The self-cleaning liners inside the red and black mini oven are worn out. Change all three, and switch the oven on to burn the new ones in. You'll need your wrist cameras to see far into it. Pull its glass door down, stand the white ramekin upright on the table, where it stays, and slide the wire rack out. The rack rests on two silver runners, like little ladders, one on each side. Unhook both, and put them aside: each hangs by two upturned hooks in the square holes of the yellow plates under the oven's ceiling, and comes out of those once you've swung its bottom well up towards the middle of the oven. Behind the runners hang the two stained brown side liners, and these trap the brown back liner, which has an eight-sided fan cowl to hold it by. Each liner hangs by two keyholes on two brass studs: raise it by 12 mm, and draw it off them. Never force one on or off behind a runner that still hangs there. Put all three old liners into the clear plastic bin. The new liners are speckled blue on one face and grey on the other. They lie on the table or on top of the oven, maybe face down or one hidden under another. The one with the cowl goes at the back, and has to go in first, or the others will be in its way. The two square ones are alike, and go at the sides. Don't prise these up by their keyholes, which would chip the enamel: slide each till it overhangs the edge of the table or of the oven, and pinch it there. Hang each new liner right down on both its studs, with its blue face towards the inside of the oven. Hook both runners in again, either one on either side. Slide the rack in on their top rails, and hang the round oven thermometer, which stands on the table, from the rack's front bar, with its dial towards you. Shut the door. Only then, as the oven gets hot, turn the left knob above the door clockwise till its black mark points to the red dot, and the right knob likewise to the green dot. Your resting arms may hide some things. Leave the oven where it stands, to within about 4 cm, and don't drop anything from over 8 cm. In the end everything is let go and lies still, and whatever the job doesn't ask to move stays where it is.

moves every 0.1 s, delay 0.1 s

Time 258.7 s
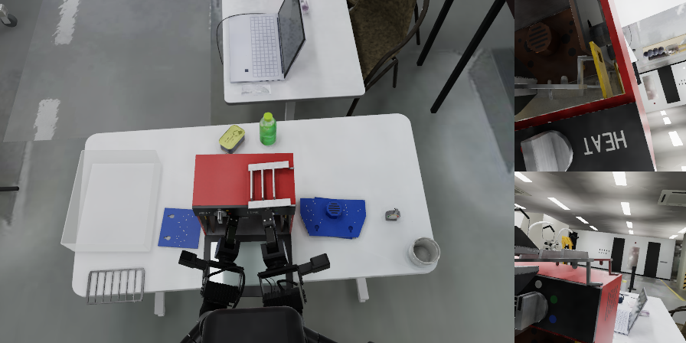C564 R499759347484501599515599501011e570772246 L475788359516504599526403500004e422776234

L507500501e496499511
L510501500
L506501500
L503501500
hold
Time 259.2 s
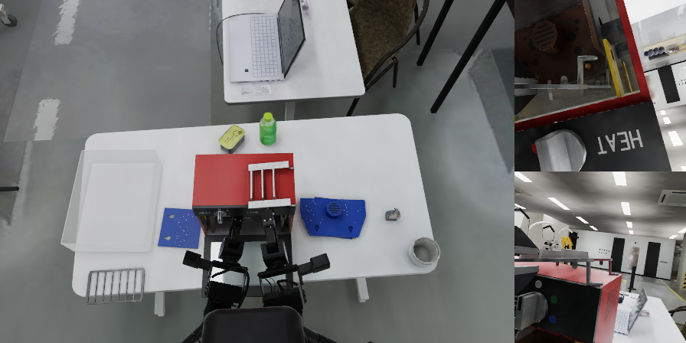C564 R499759347484501599515599501011e570772245 L477788359516504599526403500004e422776236

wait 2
R507502493501499494500 L503502486500503498497
R515504487503498488500 L505506471500505496497
R514506488502498488500 L504509471499505496497
R512507490502498489500 L499510470499505497497
R511506489502498489500 L495506466500507498497
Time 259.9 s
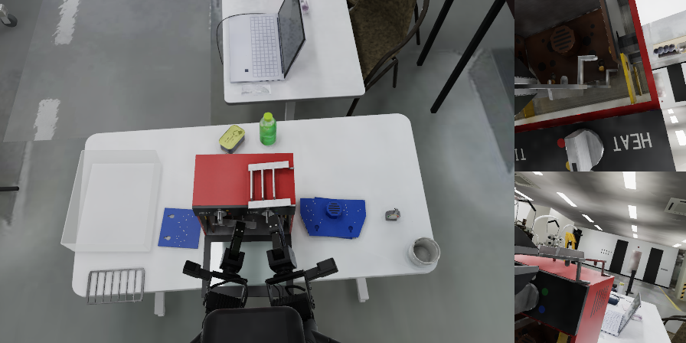C564 R504760343482500598529596506011e578769244 L479789350523502597520402497004e417774230

R513507488502498489500 L494510461499508498497
R508505492501499493500 L496507474499505499497
R507507494501499492500 L493506475500506499497
R508509493501499489500 L489504470501509499497
R510512491501499487500 L484508464501511500497
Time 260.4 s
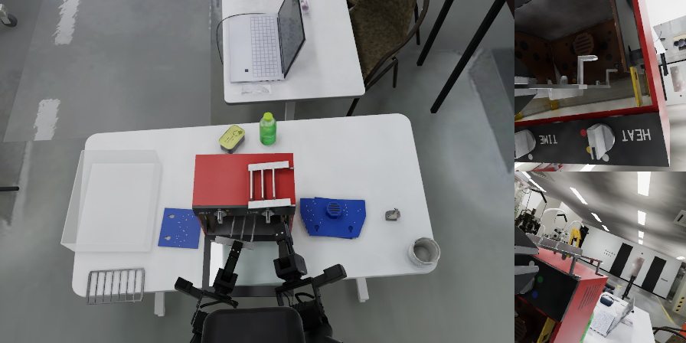C564 R509763339480499598544589510011e586766242 L476792335535500594517402494004e405769221

R507509494500499492500 L490505477501507500497
R507513495500500491500 L488502478501506500497
R508516494500500488500 L485497472502508499497
R509519493500500487500 L482500469502509500497
R508518494500500487500 L482490476502504500497
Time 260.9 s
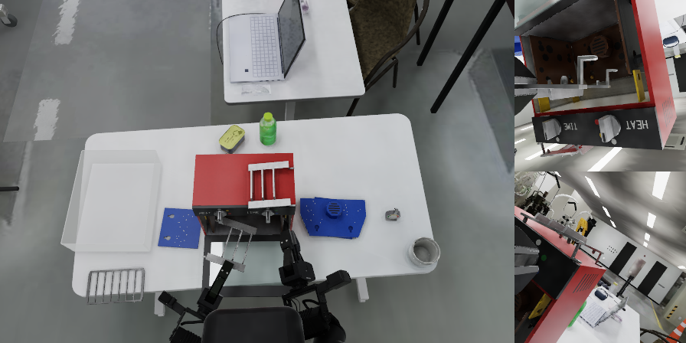C564 R513769336480500598560579512011e591762240 L470792321548496587515402487004e391759216

R507520495499500486500 L480479483502500500497
R507520495500500486500 L479472485503499499497
R505513497500500492500e501499494 L487483490
R506515497499501491500e501499493 L489482494502499499497e492488492
R507517497500501488500 L487473497503498498497e491486492
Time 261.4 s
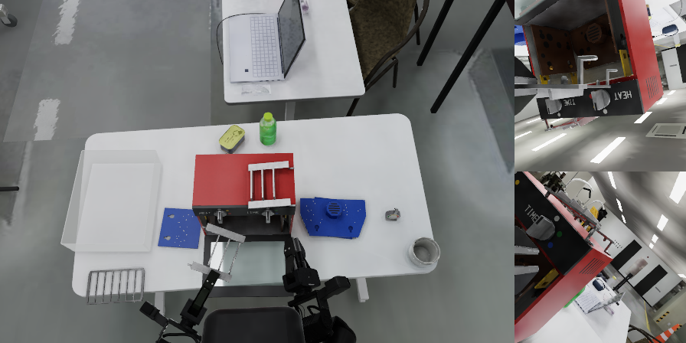C564 R516776334481503598573567512011e593761238 L463782315547492588515402483004e382750213

R507519497500501488500 L486470497503498498497
R507519498500501487500 L492470503503498499497
R505520499499501486500 L497468510503498499497
R505520500499502486500 L499466514503499499497
R502517502500502487510 L501467519503498499497
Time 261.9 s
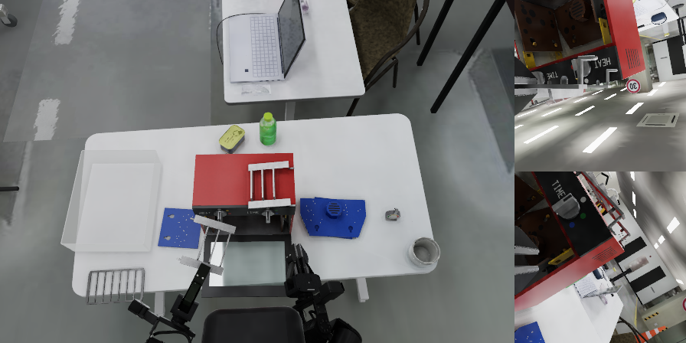C564 R518785333484507598587549510011e594760237 L459768317544487589513403479004e380746212

R499516504500502488510 L503469522502497499497
R497515506500501489508 L504469523502497499497
R494515509499502488500 L507477527500496499497
R491516511499502487500 L510485532497493499497
R489513512500502489500 L511488532496493498497
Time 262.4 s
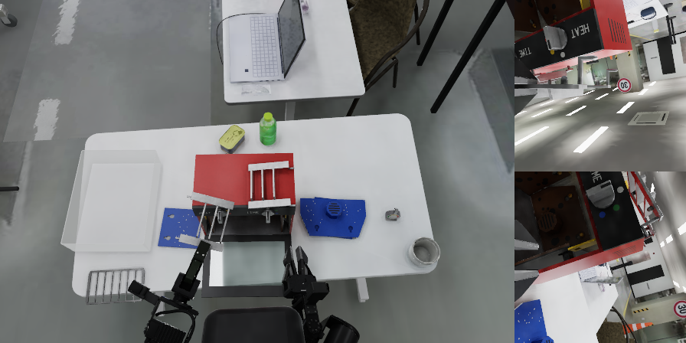C564 R518794335490511599596528507021e590763239 L460756329538487592514403481004e384752217

R490512515499502489500 L512491532495493498497
R490512518499502489500 L513496534494491499497
R491510520500502490500e481510510 L514497535494491499497e547533521
R493506514500502494500e486507506 L510496523497495498497
R496503518500502495500 L506497517499496499497
